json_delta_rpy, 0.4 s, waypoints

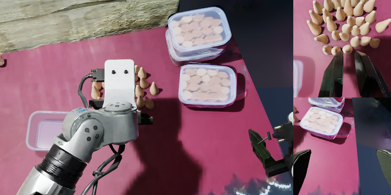R 306 -206 144, 77 23 -60, 29 -96 1, 82. L 370 53 56, 50 2 -87, 4 -100 0, 14. Camera 115 3 746, 37 1 -93, 2 -100 0

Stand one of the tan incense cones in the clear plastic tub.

{"right": {"position": {"x": 0.0, "y": -0.1, "z": 0.1}}, "left": {"position": {"x": 6.2, "y": 1.8, "z": -20.4}, "rotation": {"roll": -0.1, "pitch": 0.1, "yaw": 0.0}, "grip": 0.17}}
